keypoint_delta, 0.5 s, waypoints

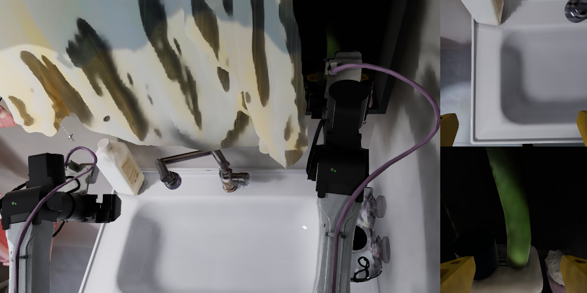R 142 530 547, 13 12 98, 99 1 -13, 66. L -421 741 425, 4 89 45, 100 0 -9, 94. Camera 1035, -13 79 61, 99 16 0

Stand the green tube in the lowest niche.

R497506446470518500527517494 L499500500507499497498501499
